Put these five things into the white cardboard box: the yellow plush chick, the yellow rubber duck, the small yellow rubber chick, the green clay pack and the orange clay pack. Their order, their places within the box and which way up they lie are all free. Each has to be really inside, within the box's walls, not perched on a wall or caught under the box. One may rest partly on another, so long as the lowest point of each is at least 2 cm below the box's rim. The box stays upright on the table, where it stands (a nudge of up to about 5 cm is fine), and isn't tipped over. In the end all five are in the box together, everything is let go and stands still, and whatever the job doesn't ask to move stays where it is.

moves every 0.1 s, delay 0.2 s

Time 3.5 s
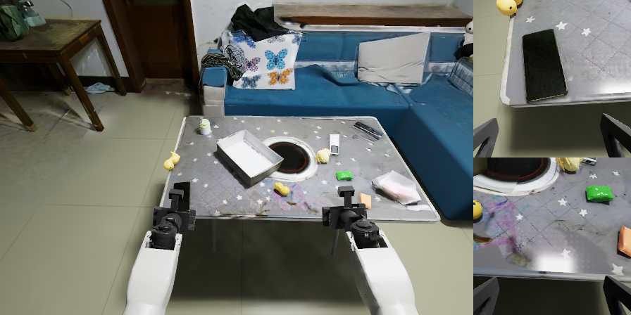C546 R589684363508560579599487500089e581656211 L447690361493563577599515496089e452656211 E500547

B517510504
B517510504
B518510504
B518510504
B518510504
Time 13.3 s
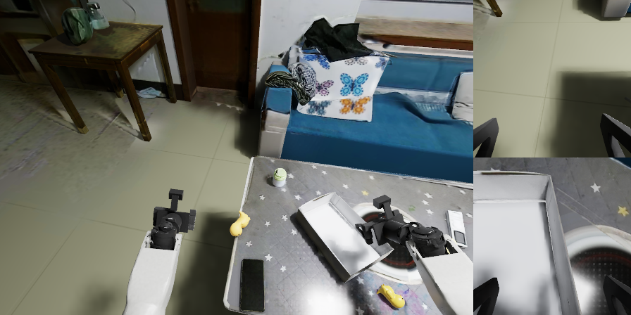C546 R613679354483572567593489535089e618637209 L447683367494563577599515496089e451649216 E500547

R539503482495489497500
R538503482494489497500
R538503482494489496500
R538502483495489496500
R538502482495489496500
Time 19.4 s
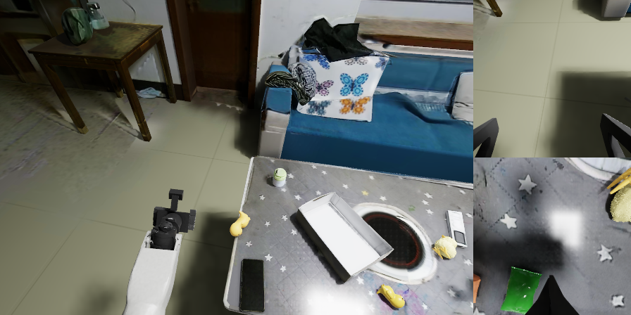C546 R700686310475597506518499598000e662593221 L447683367494563577599515496089e451649216 E500547

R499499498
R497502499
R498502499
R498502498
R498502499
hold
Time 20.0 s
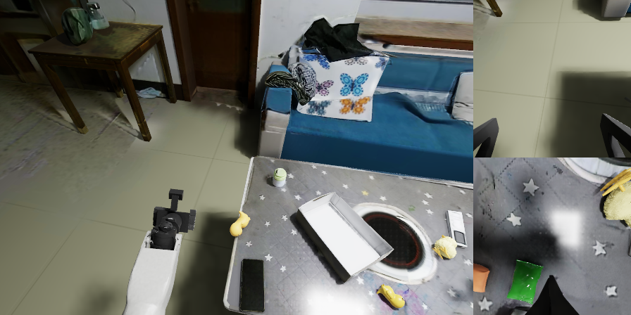C546 R700681310476597505517499598000e664589219 L447683367494563577599515496089e451649216 E500547

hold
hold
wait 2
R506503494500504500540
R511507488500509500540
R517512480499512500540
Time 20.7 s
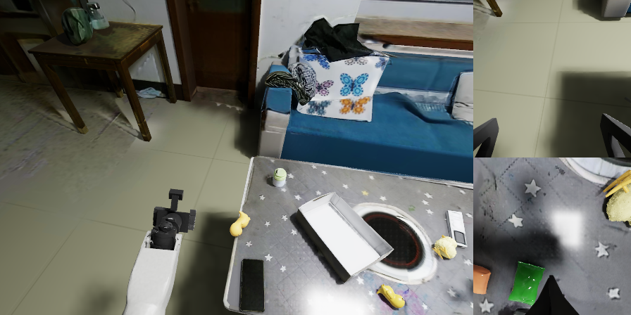C546 R699682309475597505518500598004e664589218 L447683367494563577599515496089e451649216 E500547

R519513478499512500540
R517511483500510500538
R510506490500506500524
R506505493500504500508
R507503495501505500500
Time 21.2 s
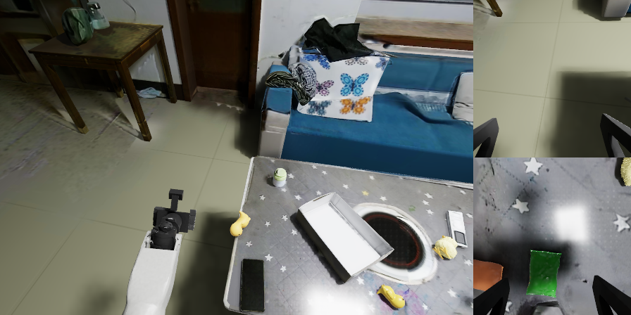C546 R706686301476597508534501594075e664589215 L447683367494563577599515496089e451649216 E500547

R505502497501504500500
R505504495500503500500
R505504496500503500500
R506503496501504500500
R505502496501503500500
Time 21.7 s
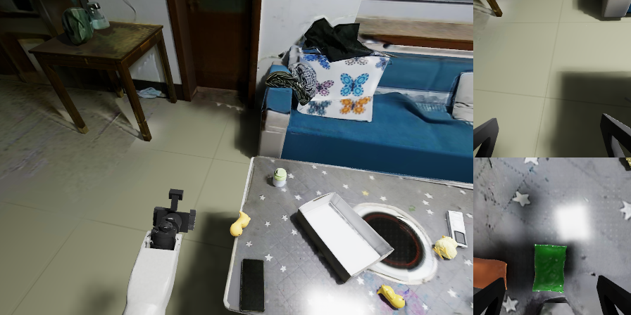C546 R708688299476597509540501592078e664590214 L447683367494563577599515496089e451649216 E500547

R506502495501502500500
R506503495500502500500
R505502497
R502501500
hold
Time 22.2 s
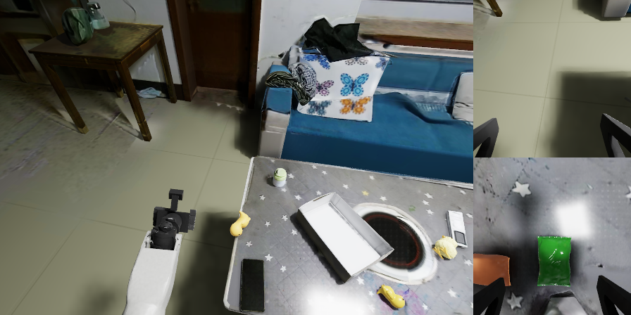C546 R711690296477597510544501590078e664590213 L447683367494563577599515496089e451649216 E500547

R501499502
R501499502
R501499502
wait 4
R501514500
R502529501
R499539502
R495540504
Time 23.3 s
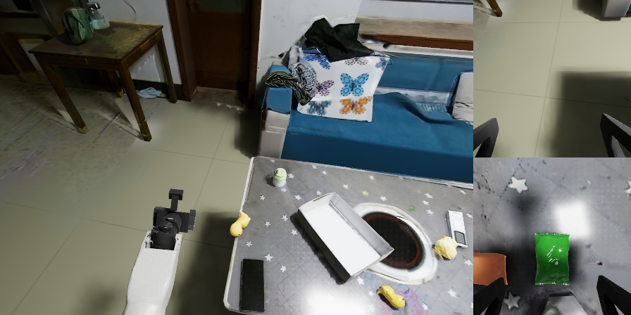C546 R712692296477597511544501590078e662593215 L447683367494563577599515496089e451649216 E500547

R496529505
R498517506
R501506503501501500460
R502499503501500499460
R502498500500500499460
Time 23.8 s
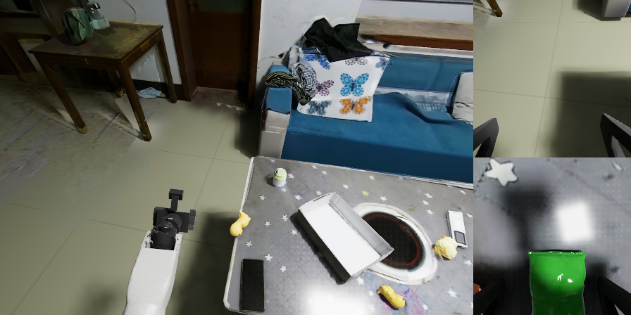C546 R710708296476596511544501590072e655604224 L447683367494563577599515496089e451649216 E500547

R502499498499500499460
R502500497499500500464
R502500498499500500465
R501499500500500500465
R500489500
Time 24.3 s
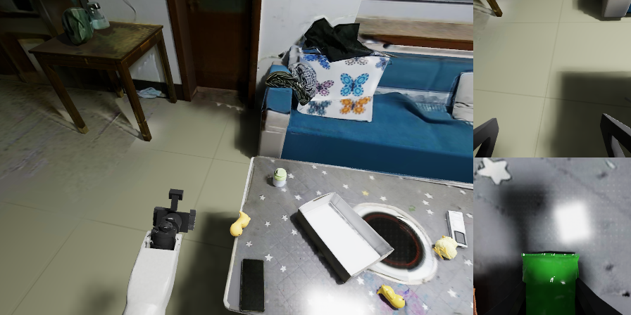C546 R711708297476596512545500589036e656603223 L447683367494563577599515496089e451649216 E500547

R500480499
R502467497
R504459497
R504458496
R503465495
R502468494
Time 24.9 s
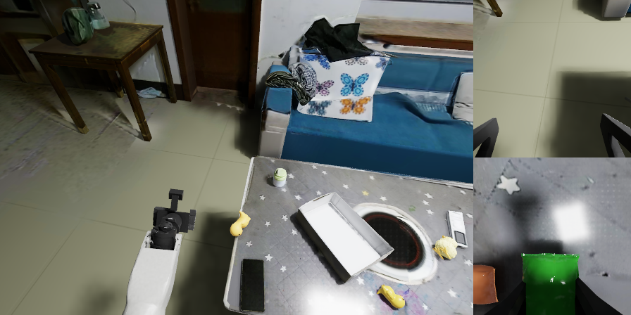C546 R711695297476596513545499589036e661596217 L447683367494563577599515496089e451649216 E500547

R500471496
R500484495
R501495495
hold
hold
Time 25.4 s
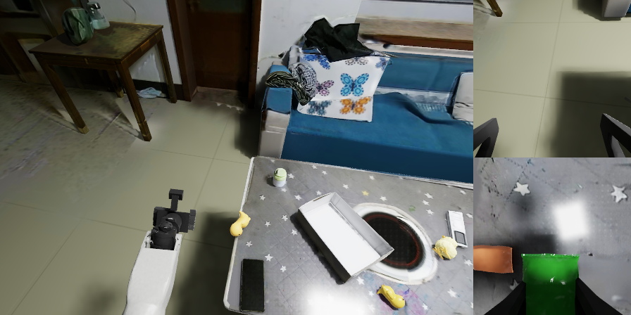C546 R713682296478597512544500590036e666584211 L447683367494563577599515496089e451649216 E500547

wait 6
R491500503500498499490
R483500507499496499490
R472500511499492498490
R469498515500491497490
R466497517500490497490
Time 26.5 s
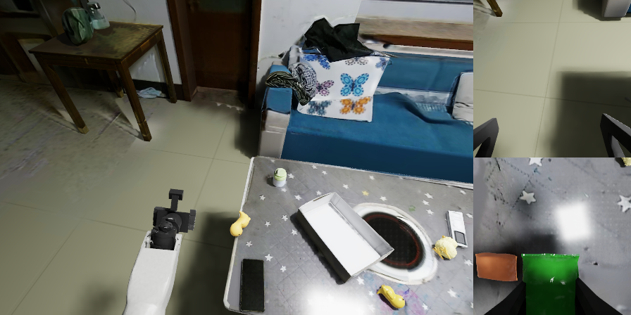C546 R707683297476597509542501591036e667584210 L447683367494563577599515496089e451649216 E500547

R467498514499490497490
R467499515499491497490
R466497518500491497490
R467496519501491497490
R466496519501490497490
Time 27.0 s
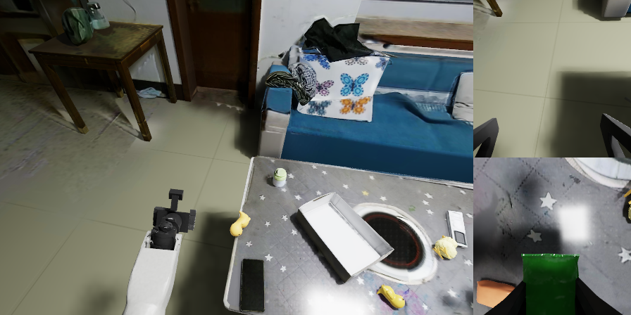C546 R691683303479598504528502596036e667583210 L447683367494563577599515496089e451649216 E500547

R466497518501490497490
R466496519501491497490
R465496519501491498490
R464497518501491498490
R464497518501491498490
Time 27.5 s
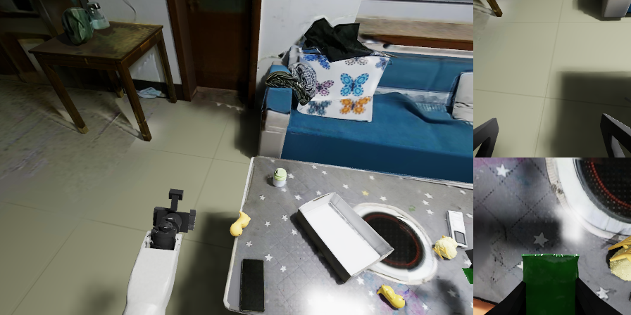C546 R676683310484599501514501599036e667584213 L447683367494563577599515496089e451649216 E500547

R465497519501491498490
R465497519501491498490
R464497520502491497490
R464496519502490497490
R463496519502490498490
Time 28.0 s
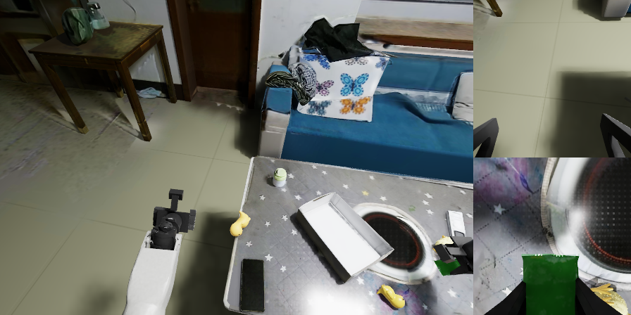C546 R660683317487599498499502600036e664590217 L447683367494563577599515496089e451649216 E500547

R464496519501491498490
R464497520502491498490
R464497520502491498490
R464496519502491498490
R464496519502491498490
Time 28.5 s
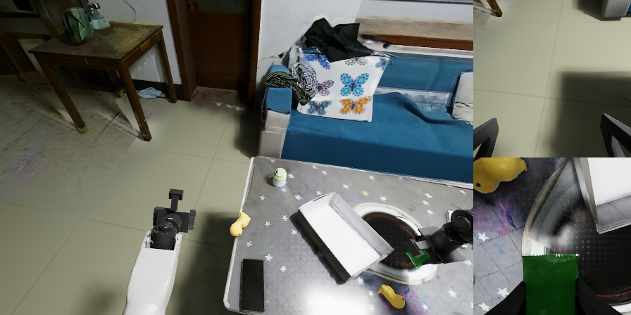C546 R641683325493600497481502598036e659599224 L447683367494563577599515496089e451649216 E500547

R463496520502491498490
R463497519502491498490
R463497519502490499490
R464501519502490499490
R466505519502491498490
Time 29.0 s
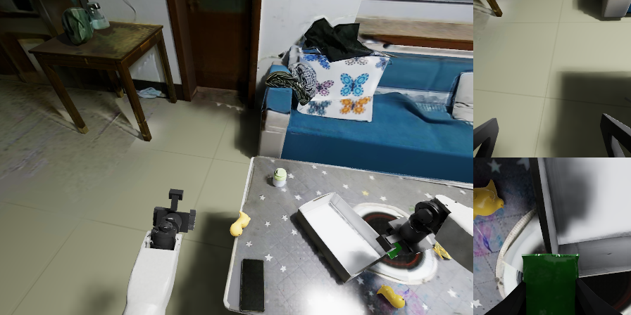C546 R624683332497600497467502594036e652607231 L447683367494563577599515496089e451649216 E500547

R469514517502493498490
R472521514502495499490
R485514509
R494517504
R500520503
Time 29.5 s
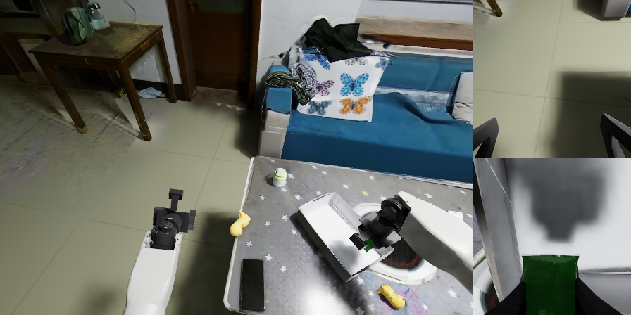C546 R609689339500600499456501590036e644614239 L447683367494563577599515496089e451649216 E500547

R502522503
R500514501
R497509502
R501509503
R501510503
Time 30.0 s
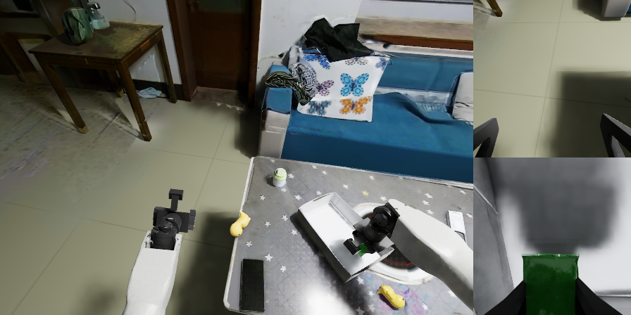C546 R608698339500600498456501590036e640618239 L447683367494563577599515496089e451649216 E500547

R500509502
R500508501
R500507502501499500519
R501507502500499500519
R500507501500499500517
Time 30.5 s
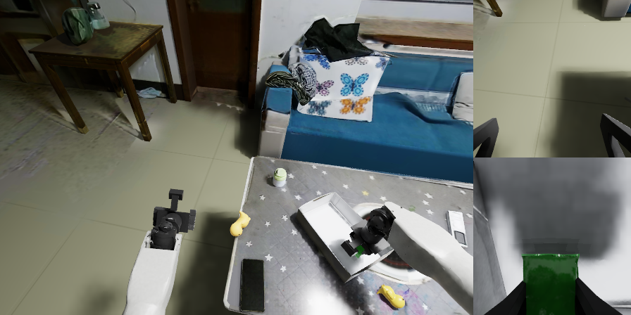C546 R608701339500600499456501590036e639619240 L447683367494563577599515496089e451649216 E500547

R500505502
R500502502
R501500502
R501499502
R501499502
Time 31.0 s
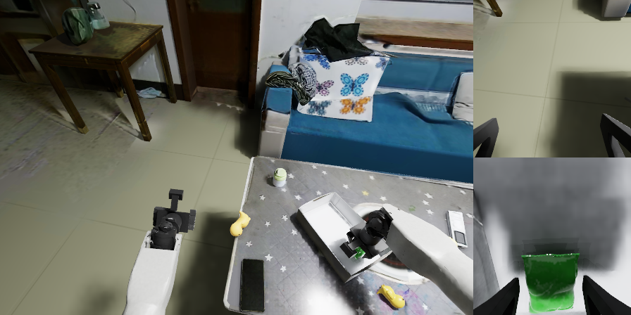C546 R608704339499600499456501590054e638620240 L447683367494563577599515496089e451649216 E500547

R501499502
R501499502
hold
hold
R500489500
R500478499
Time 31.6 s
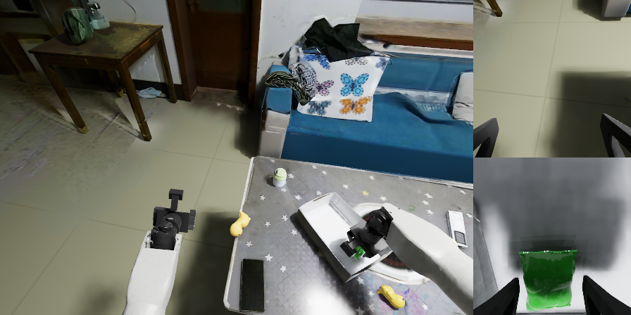C546 R608704340500600499455500589054e638619240 L447683367494563577599515496089e451649216 E500547

R503465499
R506455501
R518460501500501499505
R526469500500501499505
R534482500500500500507
R539490499500500500505
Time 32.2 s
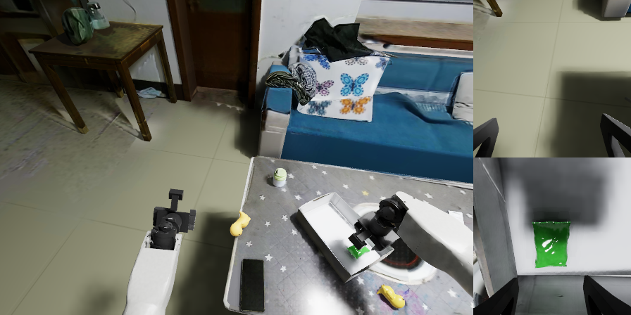C546 R610688340500600500454500589056e644614239 L447683367494563577599515496089e451649216 E500547

R541498497499501499507
R540502496499501499505
R539502497499500500507
R539501498500500501505
R541500499500501500507
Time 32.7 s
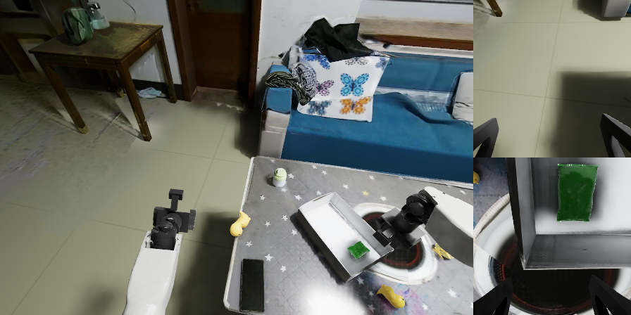C546 R626684340501600500454500589065e650608237 L447683367494563577599515496089e451649216 E500547

R540500498
R539501498499501500506
R538501499
R539500499500501500507
R539499500500501500505
